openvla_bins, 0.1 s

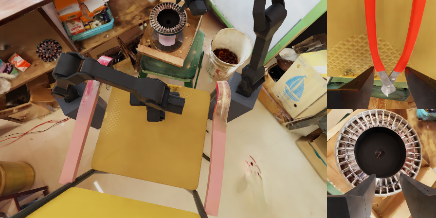R 66 -416 765, -45 26 86, -40 -92 7, 32. L -34 -43 801, 0 -6 100, -100 -6 -1, 36. Camera 903, 0 -25 -97

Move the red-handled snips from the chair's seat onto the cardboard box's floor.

128 128 128 128 128 128 94 127 127 127 128 127 127 0
